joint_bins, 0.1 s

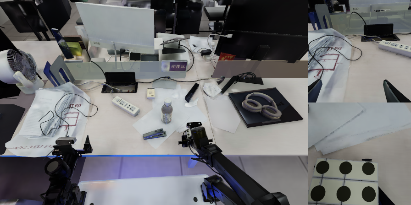R joints 15 56 21 -15 8 10, 256 -265 35, 63 1 -78, 1 -100 0, 58. L joints 4 2 1 -5 1 5, 245 311 132, 99 4 -15, 2 -100 -8, 88. Camera -79 -62 794, 62 -1 -79, -5 -100 -2

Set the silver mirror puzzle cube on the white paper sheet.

129 131 125 134 129 129 49 128 128 128 128 128 128 255
